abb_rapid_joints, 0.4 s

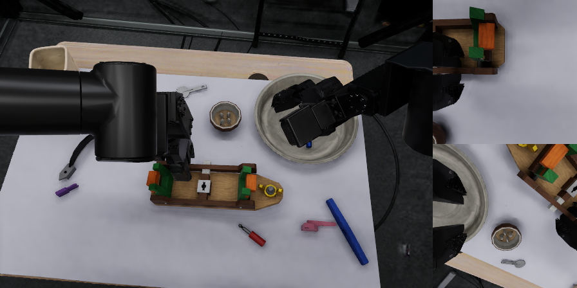R joints -113 -45 126 -106 -22 11 34, 512 -94 117, 25 39 -88, 74 51 44, 32. L joints -107 34 -116 -112 -119 -57 28, 411 103 65, 0 -14 -99, 100 -2 0, 10. Camera 155 21 759, 41 3 -91, 7 -100 0
T_ROB_R: MoveAbsJ [-112.7,-44.9,126.2,-106.2,-22.1,10.9,34.2], vmax, fine, tool0;
T_ROB_R: g_MoveTo 32.2;
T_ROB_L: MoveAbsJ [-106.9,34.4,-115.9,-111.6,-118.7,-57.5,27.9], vmax, fine, tool0;
T_ROB_L: g_MoveTo 10.0;

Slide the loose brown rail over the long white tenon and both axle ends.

T_ROB_R: g_MoveTo 31.8;
T_ROB_L: MoveAbsJ [-106.7,34.5,-115.5,-112.2,-118.1,-58.1,27.3], vmax, fine, tool0;
T_ROB_L: g_MoveTo 0.0;
